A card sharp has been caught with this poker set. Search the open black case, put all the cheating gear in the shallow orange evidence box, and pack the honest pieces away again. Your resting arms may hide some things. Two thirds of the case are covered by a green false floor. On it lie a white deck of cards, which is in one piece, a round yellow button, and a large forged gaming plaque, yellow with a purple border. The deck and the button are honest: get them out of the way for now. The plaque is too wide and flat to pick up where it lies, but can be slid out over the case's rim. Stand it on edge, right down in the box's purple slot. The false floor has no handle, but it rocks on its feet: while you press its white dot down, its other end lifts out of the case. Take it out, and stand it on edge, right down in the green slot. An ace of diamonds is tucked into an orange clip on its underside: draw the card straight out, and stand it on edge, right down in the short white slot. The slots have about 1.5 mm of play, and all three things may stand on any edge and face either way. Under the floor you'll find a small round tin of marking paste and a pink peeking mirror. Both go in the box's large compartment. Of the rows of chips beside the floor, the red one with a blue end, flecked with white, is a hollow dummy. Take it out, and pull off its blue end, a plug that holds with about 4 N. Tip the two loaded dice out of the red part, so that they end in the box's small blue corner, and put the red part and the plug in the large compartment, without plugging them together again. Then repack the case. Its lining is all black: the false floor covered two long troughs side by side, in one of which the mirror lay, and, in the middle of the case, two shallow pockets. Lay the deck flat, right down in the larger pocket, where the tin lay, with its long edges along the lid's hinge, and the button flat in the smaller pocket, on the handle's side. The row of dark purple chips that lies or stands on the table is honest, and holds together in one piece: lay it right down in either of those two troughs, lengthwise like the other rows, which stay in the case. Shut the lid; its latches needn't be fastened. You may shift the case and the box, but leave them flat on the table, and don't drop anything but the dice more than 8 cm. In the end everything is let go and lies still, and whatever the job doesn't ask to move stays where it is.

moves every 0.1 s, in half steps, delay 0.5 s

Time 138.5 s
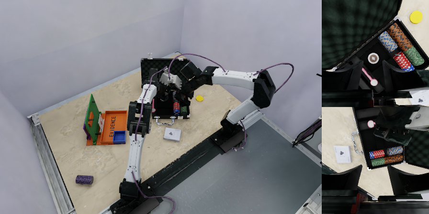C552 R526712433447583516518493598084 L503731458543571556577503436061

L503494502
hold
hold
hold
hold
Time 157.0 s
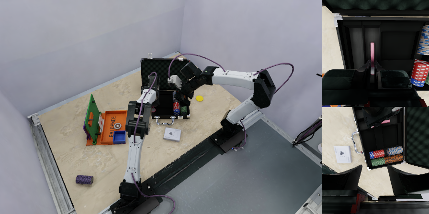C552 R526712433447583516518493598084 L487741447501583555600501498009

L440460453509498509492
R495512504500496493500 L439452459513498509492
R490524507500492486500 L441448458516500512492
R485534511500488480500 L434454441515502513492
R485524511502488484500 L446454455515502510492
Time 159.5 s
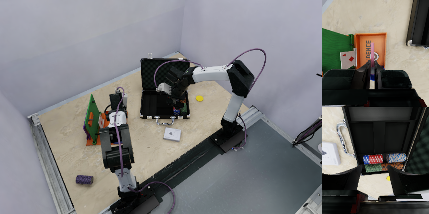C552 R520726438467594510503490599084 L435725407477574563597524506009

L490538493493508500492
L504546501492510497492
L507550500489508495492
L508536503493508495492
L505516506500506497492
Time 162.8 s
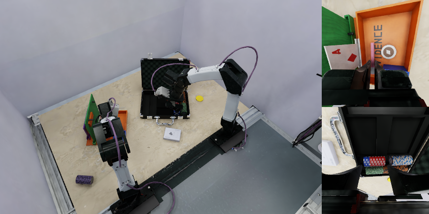C552 R521733438476597505501495600084 L424740401477581555596526501009

R505524496496500492500
R505524496494500491500
R505520496496500492500
R505514496496500495500
R508508496
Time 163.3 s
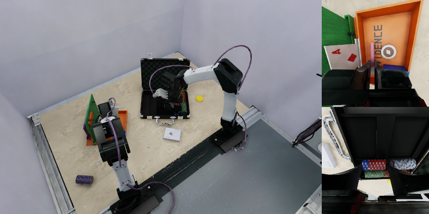C552 R520737438479598503500497600084 L424740401477581555596526501009

R506506495
R506506495
R506506495
R508506496
R508504496
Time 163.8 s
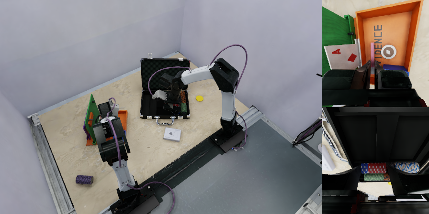C552 R520739438481598501500499600084 L424740401477581555596526501009

R508506496
R508504496
R508504496
R506504495
R506504495
R505504496
R507504497
R507502497
R505502496
R505500496
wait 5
R499498502500500500471 L500500500502500501514
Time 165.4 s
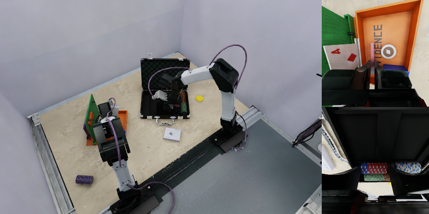C552 R520740438483598501500499600084 L424740401477581554596526501009

R499498502500500500471 L502500501502500501514
R497498500500500500479 L500500500502500501512
R497498500502500501484
R496498502502500501484
R496498502502500501484
R496498502
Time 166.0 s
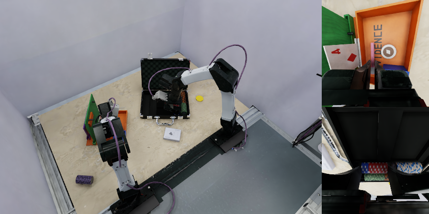C552 R521740438483599500500500600072 L424740401477581554596526501021

R496498502
hold
R496498502 L511484488498502499500
L519468480
R496498502 L527442473
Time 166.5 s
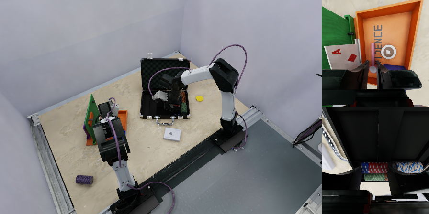C552 R521740438483599500500500600072 L424740401477580555596527501022

L533430467
L539428462492502497500
L532458469489500495500
L535462471489504502500
L541462477490506510500
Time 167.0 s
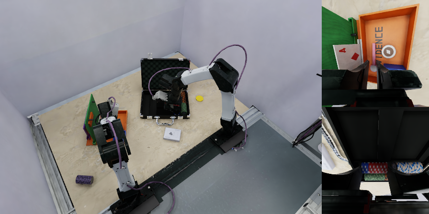C552 R521740438484599500500500600072 L425734401476578558596528502022

R497498500 L552464478491514523500
L556466481494520533500
R497476500504500508490 L552484478491522540500
R497454500508500516490 L547504472489522543500
R494424498511504523490 L539506479488520545500
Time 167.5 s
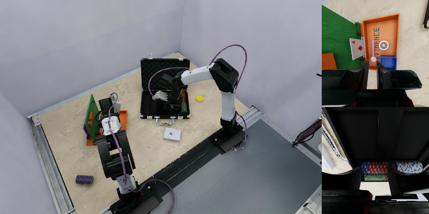C552 R521740438484599500500500600072 L431723396477578558595530498022

R491400496514506529490 L533498484493520544500
R492414494511508525490 L520492492496514537500
R480444481495520511490 L523490492499514539500
R465472470478530499490 L529490491499518543500
R449484461466540493490 L540490489498522548500
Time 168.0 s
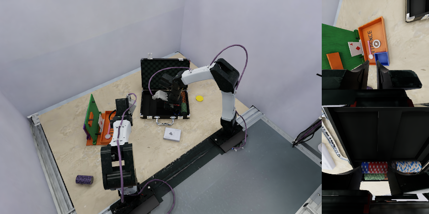C552 R520736438480598503500497600072 L444718394471573562585549481022

R440486457461546492490 L541488490497524549500
R447488447455548490490 L537484492498522550500
R453486442454550489490 L536484491498520550500
R455484439451550490490 L537484489500522552500
R456484434451550490490 L538484488500522552500
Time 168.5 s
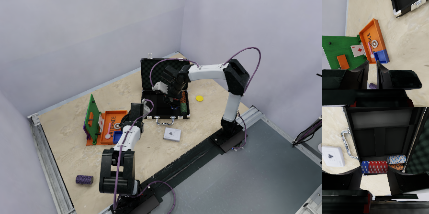C552 R513723437470595507510496599072 L452716392466566566568566469022

R458484431451550490490 L537482489500522552500
R459482427452550488490 L539480491500520552500
R460482425452550488490 L539480491502520553500
R460478425452550488490 L540484489502520553500
R461478423451552490490 L540490489498522555500
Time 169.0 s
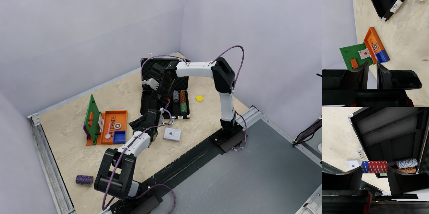C552 R501720431473596495536515592072 L463714391463556574540581458022

R461478423449552488490 L541492490498522555500
R461476421449552488490 L543494491497522557500
R459476419451550490490 L543494491497522557500
R462476422453548491490 L536496491498518550500
R467476430457542491490 L526496494499514543500
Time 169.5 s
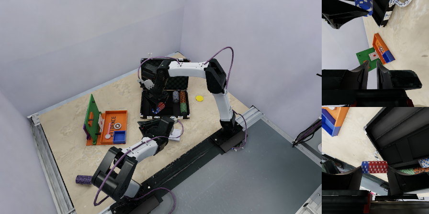C552 R491717421473594481560532574072 L474709390465544582508589456022

R469480441462538495490 L518498496499508536500
R477486459471528496490 L510502497497504528500
R482488463475522497490 L505508496498500520500
R487488466477518498490 L501512496497500518500
R488490465478516499490 L499514494496498517500
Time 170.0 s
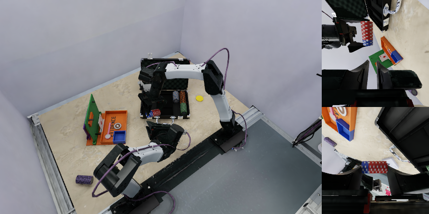C552 R485714409470590468578542546072 L483707389469535589477588458022

R490490466478516499490 L499516494494498515500
R490486469480514500490 L499516494495498514500
R489480470482514502490 L501516496495498514500
R491478471483514503490 L502516494495498514500
R494478474485510504490 L499518494495498514500
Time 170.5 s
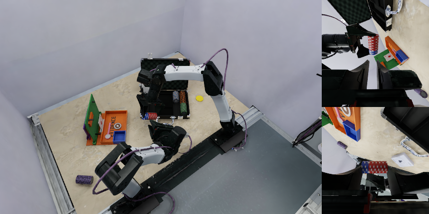C552 R481713404468587463585544530072 L485705389470531590469586460022

R498478479487506505490 L499518494495498511500
R499472484488504506490 L496518495495498511500
R499472487491502506490 L496518495495496511500
R501472488491502506490 L496516495496498509500
R503474490493502507490 L498510496497498508500
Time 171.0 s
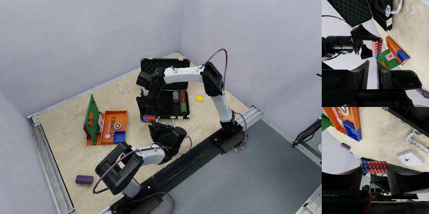C552 R480715400468586461588543521072 L486704389470530591466585460022

R503476490494500505490 L497504498
R502480494497500505490
R500488497
hold
hold
